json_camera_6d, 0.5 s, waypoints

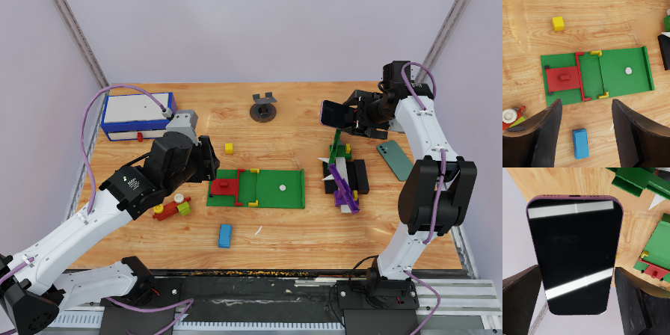R 267 -140 974, -20 6 98, -13 99 -9, 70. L -107 -14 842, 32 -41 85, 94 3 -34, 45. Camera 958, -2 -52 -85
{"right": {"position": [0.267, -0.140, 0.974], "rotation": [0.970, 0.146, 0.193, -0.130, 0.987, -0.090], "gripper": 0.070}, "left": {"position": [-0.107, -0.014, 0.842], "rotation": [-0.110, -0.914, -0.392, 0.940, 0.033, -0.341], "gripper": 0.045}}

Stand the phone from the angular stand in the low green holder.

{"right": {"position": [0.188, -0.100, 0.924], "rotation": [0.851, 0.158, 0.502, -0.096, 0.984, -0.147], "gripper": 0.030}, "left": {"position": [-0.017, -0.050, 0.840], "rotation": [-0.212, -0.929, -0.302, 0.851, -0.024, -0.524], "gripper": 0.044}}
